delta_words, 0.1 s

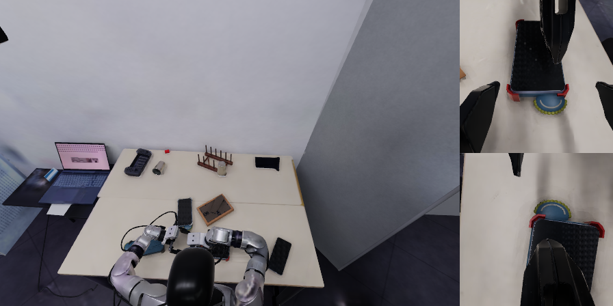R -118 970 333, -47 88 -4, -6 1 100, 0. L -176 954 354, 90 43 -10, -10 -1 -99, 82. Camera 1036, 2 71 70, 100 -2 0

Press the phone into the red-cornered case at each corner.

R left 4 down 9 away 3 tipright 2 L right 0 tipaway 0 open 1
